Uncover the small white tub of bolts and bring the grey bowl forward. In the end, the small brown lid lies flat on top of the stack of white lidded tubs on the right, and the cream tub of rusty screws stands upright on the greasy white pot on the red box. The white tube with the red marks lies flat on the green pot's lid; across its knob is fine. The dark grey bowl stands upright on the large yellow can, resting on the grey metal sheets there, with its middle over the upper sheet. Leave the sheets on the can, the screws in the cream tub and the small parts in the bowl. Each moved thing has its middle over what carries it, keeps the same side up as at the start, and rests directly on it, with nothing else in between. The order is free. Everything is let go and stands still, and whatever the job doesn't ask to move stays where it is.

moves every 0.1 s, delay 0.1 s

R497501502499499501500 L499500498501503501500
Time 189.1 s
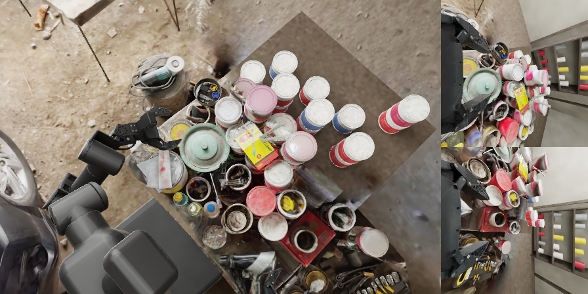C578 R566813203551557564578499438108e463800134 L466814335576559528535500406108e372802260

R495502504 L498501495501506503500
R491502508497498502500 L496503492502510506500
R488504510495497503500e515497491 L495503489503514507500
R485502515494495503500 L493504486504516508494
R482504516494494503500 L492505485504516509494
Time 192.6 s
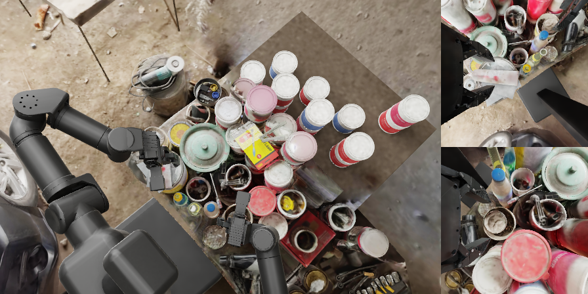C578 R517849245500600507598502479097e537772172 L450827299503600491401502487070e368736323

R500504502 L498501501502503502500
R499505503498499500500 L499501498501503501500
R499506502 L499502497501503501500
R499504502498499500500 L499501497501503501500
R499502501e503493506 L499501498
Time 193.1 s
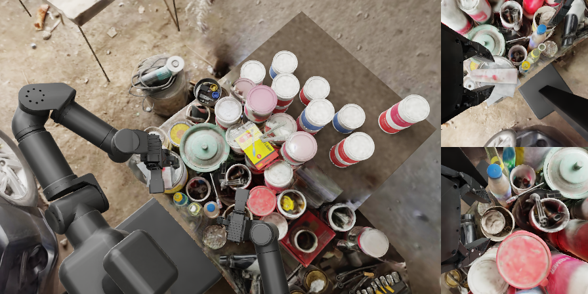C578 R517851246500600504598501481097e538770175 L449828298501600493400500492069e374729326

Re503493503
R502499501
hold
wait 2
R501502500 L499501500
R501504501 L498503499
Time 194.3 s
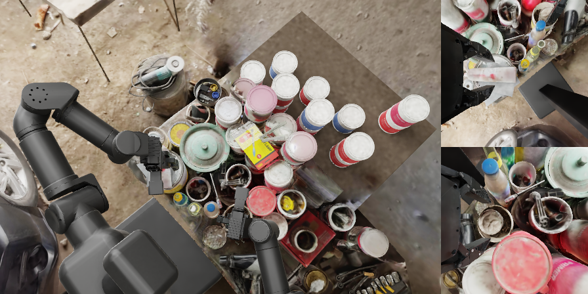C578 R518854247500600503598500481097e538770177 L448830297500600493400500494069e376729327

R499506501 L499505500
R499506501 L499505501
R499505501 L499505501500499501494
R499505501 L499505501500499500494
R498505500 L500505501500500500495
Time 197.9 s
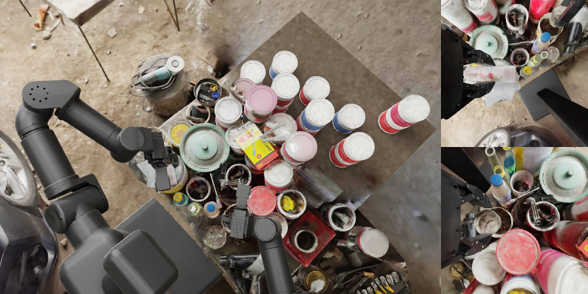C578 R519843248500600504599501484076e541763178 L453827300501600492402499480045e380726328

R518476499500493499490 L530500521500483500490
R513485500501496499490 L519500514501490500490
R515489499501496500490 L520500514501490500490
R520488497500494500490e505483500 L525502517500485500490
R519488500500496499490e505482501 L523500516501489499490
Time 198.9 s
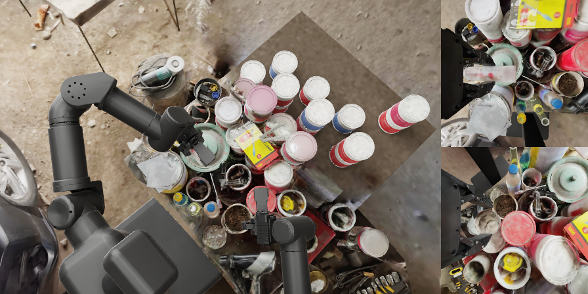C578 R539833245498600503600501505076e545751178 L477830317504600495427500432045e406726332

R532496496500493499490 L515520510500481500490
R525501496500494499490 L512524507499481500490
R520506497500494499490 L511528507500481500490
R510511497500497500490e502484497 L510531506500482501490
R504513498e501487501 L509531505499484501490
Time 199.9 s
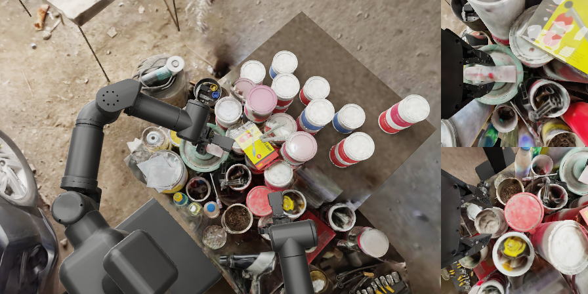C578 R552839243499600504599501515076e547741174 L487853324507600497464499407045e420743331

L500503500
R500501500500499499515 L500501500500500500518
R500501500500499500515 L499501500500500500518
R500501500500500500513 L499501500500500501515
R500500501500500500506 L499501500501500501506
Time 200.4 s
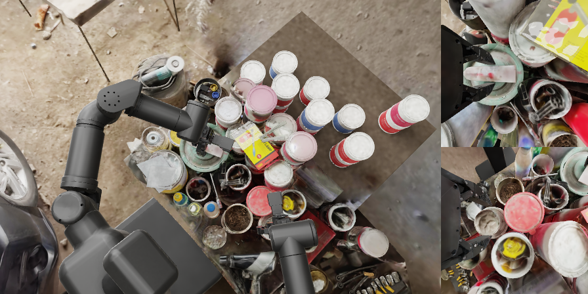C578 R552839243499600504599500516087e547739175 L487854324507600496465499407058e420744331

hold
hold
hold
hold
R499495501 L500493499
R500490500 L500486500
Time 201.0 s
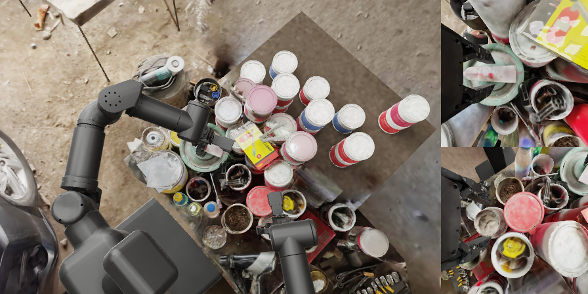C578 R552839243499600504599501516090e547738175 L487854323506600497465499407061e421744331

R500484501 L502472502
R500480501 L502463501
R500487501e500486500 L503475502
R500495501e500490501 L503491502
R502499499
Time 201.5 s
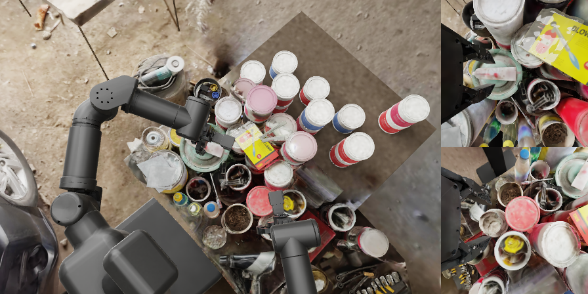C578 R552833243499600504599501516090e548734175 L487843323506600497464500407061e419739332

hold
hold
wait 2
R494500500 L497498508499497498500
R490500500501499500500 L495495516499494497500
R484499501502498501493 L493492527500490495496
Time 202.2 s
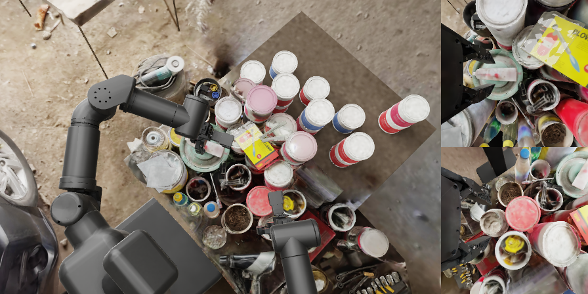C578 R551833243499600504599500516090e548733175 L486843325507600497467499406061e417738332

R481499501502498501493e500494496 L494490532500488494500
R483499501502498500495e500492498 L493491530500489495500
R482498500502498500491 L495492529499489494495
R476498501503498501493 L495492533499488493495
R476499501503497501494 L494493534499488494500
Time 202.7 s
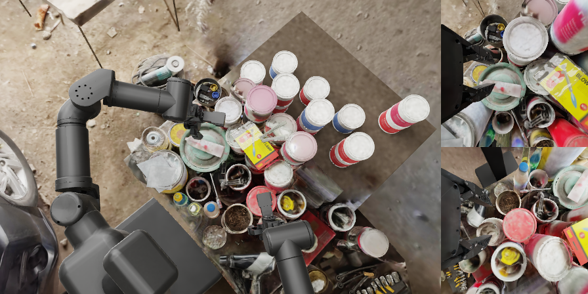C578 R542832244498600508598500519082e548732174 L483839340517598498486501401057e405737333

R474500501503497501490 L496495533499488494494
R472500501503497501492 L497497535499487493495
R474501500503497501494 L495499532499488494500
R475504501503497501490 L496501531500488495495
R474507501503497501491e500504499 L499503534501488494495
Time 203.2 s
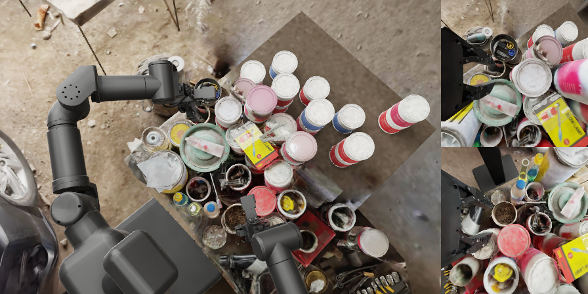C578 R529832245497599513597500524070e548734172 L481837357528596502507500400050e398738332

R474507500503497502493e500504499 L498504534502488494500
R476511499503497501487 L498506533502488495494
R477514499503497501489 L500508534502488494495
R477516498502497502491 L501509534502488495500
R480518499502498501487 L501512533501488495495
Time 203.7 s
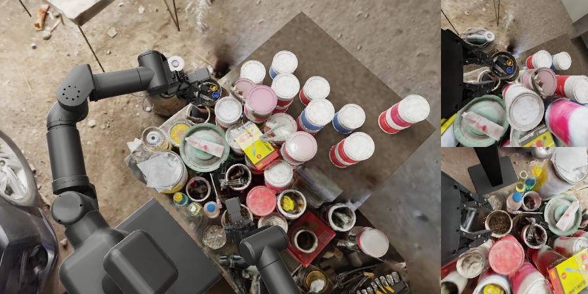C578 R517837246494598519596500529054e548738172 L481840374536592511528501404043e397740332

R482519499502498501489 L504512532502489495495
R483518498502497501492 L501513529502490496500
R487513498 L502509520501493497500
R489511498501499501491 L501508517501494497500
R492509500501499501492e498512497 L503507515501494497500
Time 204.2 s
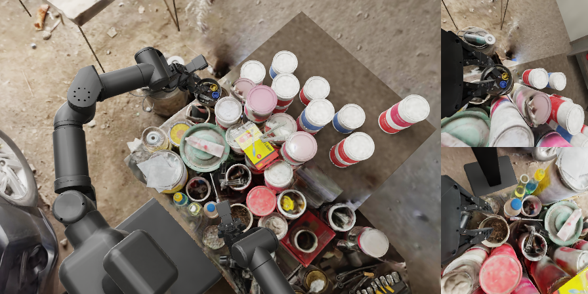C578 R510844247493597523595500532042e547744172 L482845388541589520543500410038e401745332

R493509498501499501494 L501507513501495498500
R494507499 L502505511500496498500
R495505499 L501504509500497498500
R496504499500499500500 L501503507501498499500
R497504500 L501503506500498499500
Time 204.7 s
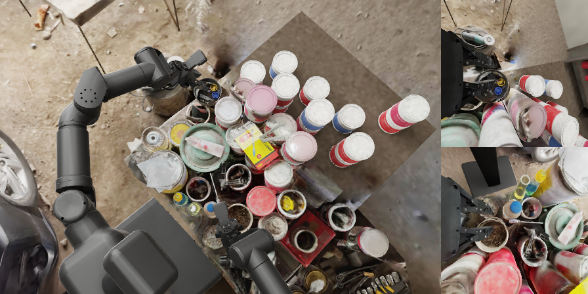C578 R508848247492597524594500533036e547747171 L483847394542588524550500413038e404747332

R496504499 L502502505500498499500
R497504499501499501500 L502502506500498499500
R498504500 L502502505501498499500
R498503498 L501502504
R498501499 L501501502
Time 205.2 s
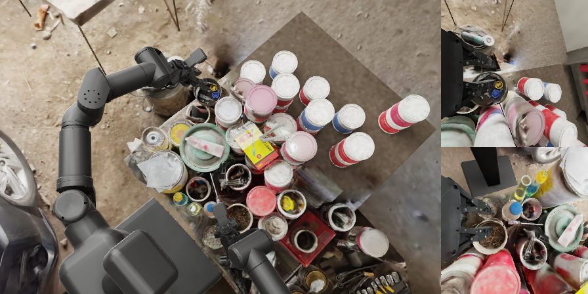C578 R507849247491596525594500535036e546748171 L484848397542587526552500415038e405748332

hold
hold
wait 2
R498506500 L500506500
R498511500 L500513500
R499516499 L498518499
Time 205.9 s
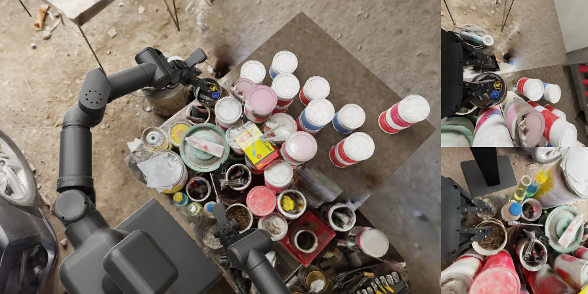C578 R506851247491596525594500535036e546749171 L484850397543586526553500415038e406749331

R499517498 L497520499
R500516498 L497518499
R500514498 L498516499
R500508499500500500465 L499509500500499500462
R500503499500500500465 L498504500500499500462
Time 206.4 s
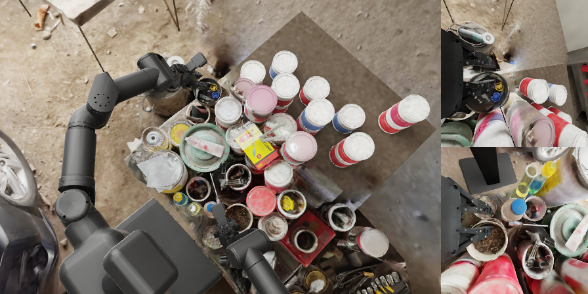C578 R506858247491596525594500535031e545753172 L484857397543586526553499415033e409753330

R500501500500500500475 L499501500500500500473
R500501500500500500494 L499500500500500500492
L499500500500500500495
L500500500500500500495
L500500500500500500495
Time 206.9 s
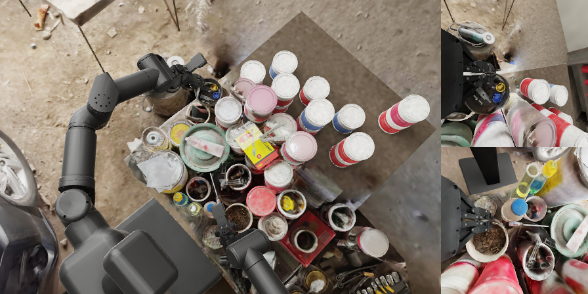C578 R506858247491596525594500535005e545753172 L484858397543586526553499415006e409753330

R500494500 L499494500
R500488500 L499488500
R502476502 L501475502
R505466505 L502466502
R505475506e502494496 L504475502
R505489505e500501497 L504489502
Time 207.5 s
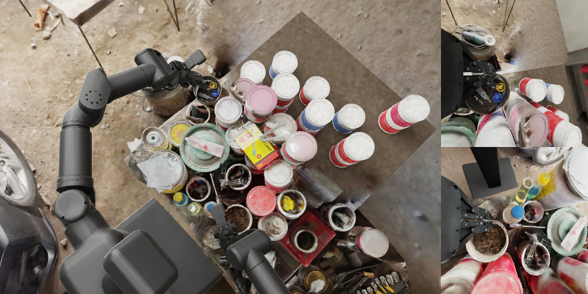C578 R505850246490597524594501535005e546749171 L483850397542587526553500415006e405749331

R502498502 L502498500
R501499501 L501498500
R502498502 L502498500
R502498503 L502498500
R502498502 L501498500
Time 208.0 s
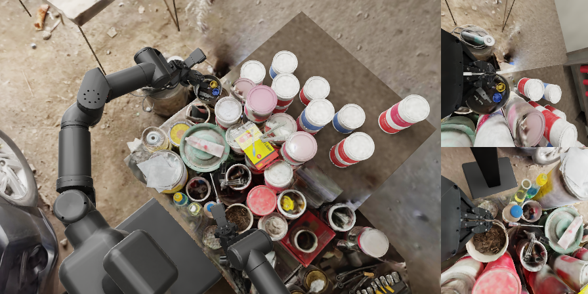C578 R506849246490596525594501535005e546750170 L483849397542587526553499415006e405748332

R501498501 L501498500
R501499501 L501498501
R501499501 L501498501
R501499501 L501498501
R501499501 L501498501
R501499501 L501498501
R501499501 L501498501
L501498501
hold
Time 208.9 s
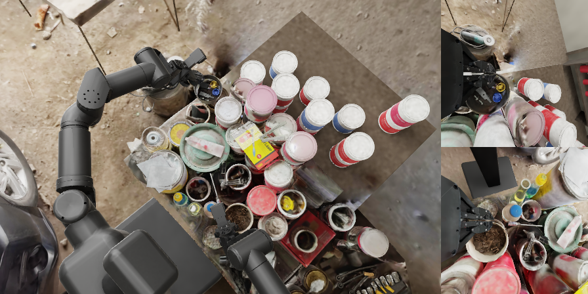C578 R506848246491596525594500535005e546750170 L483848397543587526553499415006e405748332

hold
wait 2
R500492501500501500496 L500490501500502500495
R500484501500502500496 L500481502500504500495
R501470503500503500496 L498464497500509500495
R501460503500504500496 L495453491500513500495
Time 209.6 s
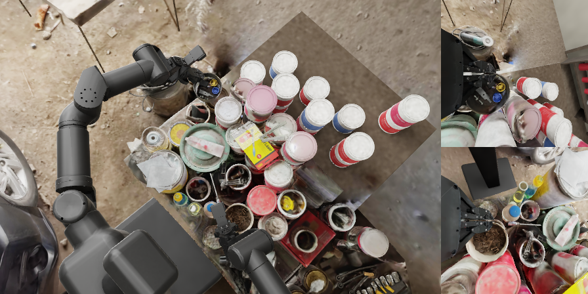C578 R505844246491597524595501533005e547747170 L483843397544587524549499413006e402745332

R508453504501505499496 L491453477501514499495
R514451502501506499496 L487460463501515499495
R522463499501505498496e502485485 L487476459499513500495
R528475498502504498496e500493482 L490484464500510500495
R526483495501505500496 L489489465500509500495
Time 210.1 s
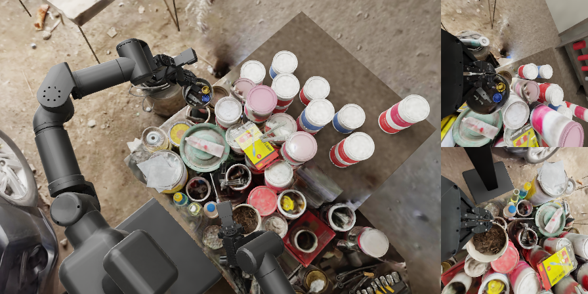C578 R511823246494597525597500524005e548738166 L477824383548587513528499404006e385736330

R518489496500504500496 L492493476500506500495
R521494496500503500496 L492494476500506500495
R526498493500503500496 L490492470500508500495
R533498492500505499496 L488492465499508500495
R521499493500503500496 L493494476500506500495
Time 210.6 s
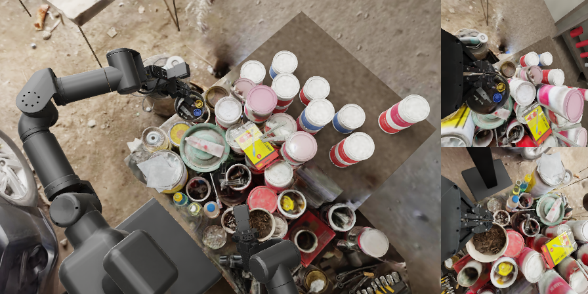C578 R523819243495596526598500518005e547736158 L472820368550587507515499401006e374736326

R522500493500503500496 L493495476500506500495
R526500492500503501496 L490495470500507500495
R532500491500504500496 L488494464500508500495
R521500494500503500496 L492496475500506500495
R521501493500503500496 L494497475500506500495
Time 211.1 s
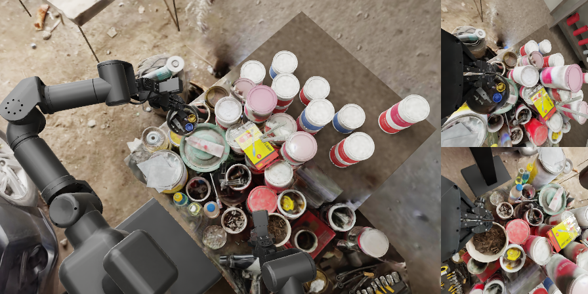C578 R536819239497596526599500513005e546735151 L467817354550586501504499400006e365736321

R526501492500503501496 L491497470500508500495
R533501490500504500496 L490497463499509500495
R521500494500503500496e498493493 L493498476500505501495
R521500494500503500496e499493495 L493499475500505501495
R527500492500503500496 L492499469500507500495
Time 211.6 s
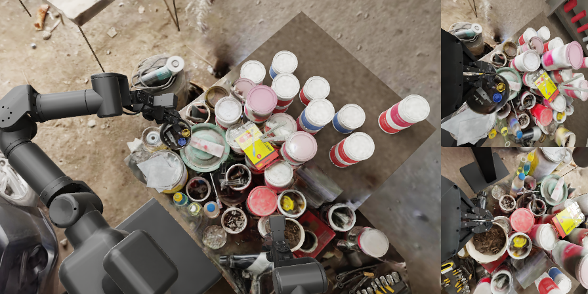C578 R548819235497596527600501509005e545734147 L462816340550587495492499400006e358737316

R534500490500504499496 L490500463500509500495
R521500494500503500496 L493500475500506500495
R521503494500503500496 L493501474499506500495
R525506493500503500496 L491502468500507500495
R531507490499505499496 L490502461499508500495
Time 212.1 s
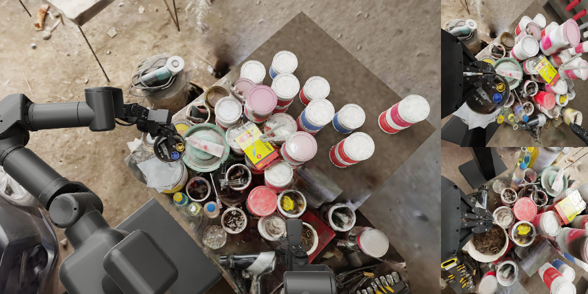C578 R560819232499596527600500504005e544733144 L459815326549586490481500402006e352738311

R520505493499503500496 L493502473499506501495
R511512496 L493502474500505501495
R506521498 L490503468500507500495
R505527496 L489503462499508500495
R502519497 L493503475499505501495
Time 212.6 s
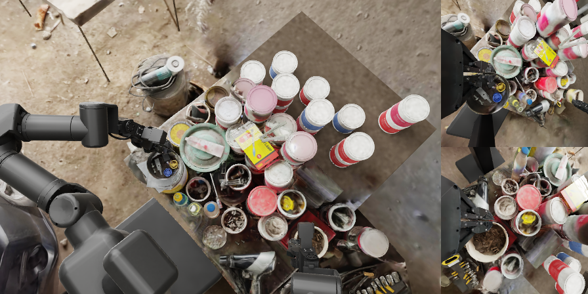C578 R569825229500596527600499501005e544735144 L454816311548586484469500405006e347739306

R500516499 L496511483500503501495
R500517500 L496521487500503500495
R499516499 L496521488499503501495
R499513499 L496517494
R500507500 L499508498
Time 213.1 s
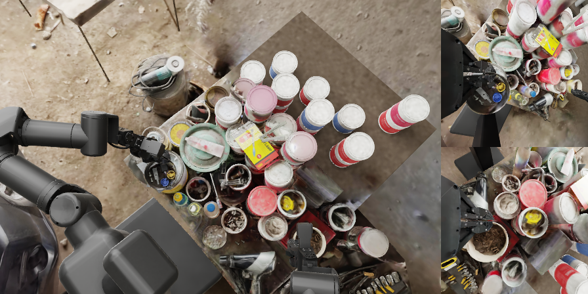C578 R569833229500596526600500501005e544737144 L453822304547587482464500407006e346739304

R500504499 L498504498
R499503499500500500526 L498502498499500500525
R499503499500501500526 L498502498499500500525
R499503498500500501521 L498502499500500501521
R498504497499500501508 L498502499500500501508
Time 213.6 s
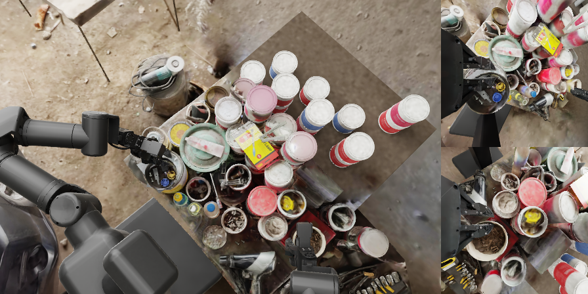C578 R570833230501596527600499500025e544738144 L453823304547586482464500407025e346739304

R498504497 L499502499
R498504497 L499502499
R498503498 L499502499
R498503498 L499502499
R498497498 L499495499
R498490498 L499488499
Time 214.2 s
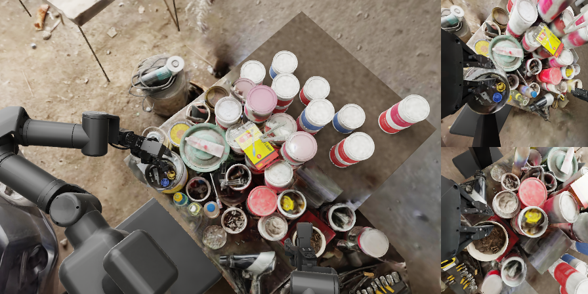C578 R570833229501596527600499500029e544737144 L452823304547586482464499407029e346739304

R498477499500500501509 L499476500500500500508
R498468499500500501509 L499467500500500500508
R500466500500500500519 L501466502501500500519
R500469500500500500515 L502468502502500499515
R499484500500500500510e499499498 L501482502501500499510
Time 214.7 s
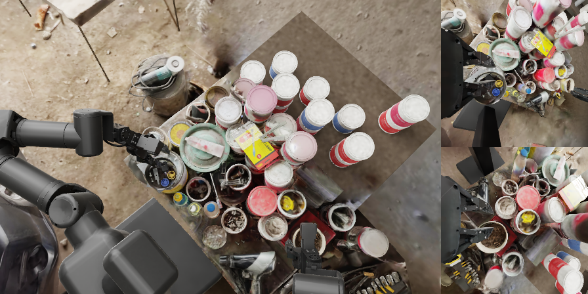C578 R569820229500596527600500500044e544733143 L452809303546587481465498407043e345740302

R499496500e500503499 L500495502
R497504498
R497504497
R498503497
R498503497
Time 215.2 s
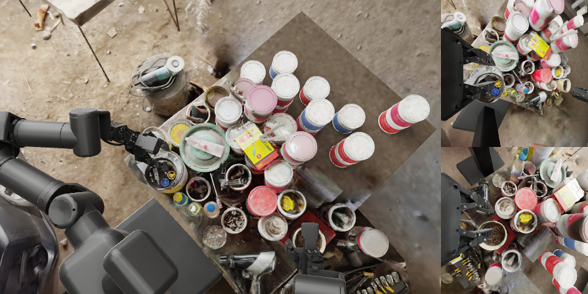C578 R570816229501596527600499500050e544733143 L452806304547586481464499407049e344740302

R498503498
R498503498
R498503498
R498504498
R498504498
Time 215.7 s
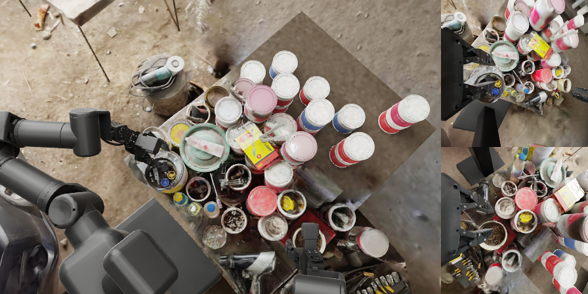C578 R570816229501596527600499500050e544733143 L452806304547586481464499407049e344740302

R498503498
R499503498
R499503498
R498503498
R498502499
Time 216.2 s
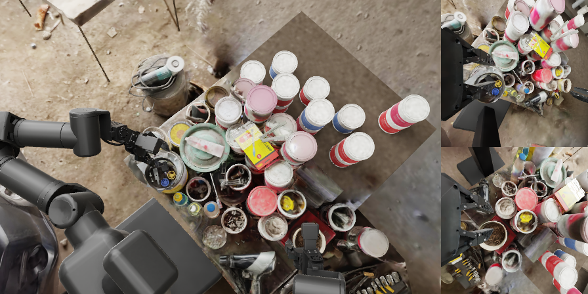C578 R570817229500596527600500500050e544733143 L452806304547586481464499407049e344740302

R498502499
R499502499
R499502499
R499502499
R499502499
R499502499
R499502499
R499502499
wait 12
done
